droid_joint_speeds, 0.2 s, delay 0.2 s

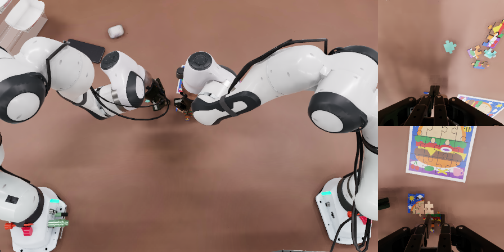R joints 45 33 10 -114 -3 149 56, 341 -9 20, -1 7 -100, 1 -100 -7, 21. L joints -23 29 -28 -130 -49 173 -88, 379 81 30, 0 -42 -91, 100 3 -1, 0. Camera -187 17 1302, 34 -1 -94, -3 -100 0

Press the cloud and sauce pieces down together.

[0.22, -0.09, -0.20, -0.08, 0.06, 0.06, 1.16, 1.00, 0.00, 0.00, 0.00, 0.00, 0.00, 0.00, 0.00, 0.99]
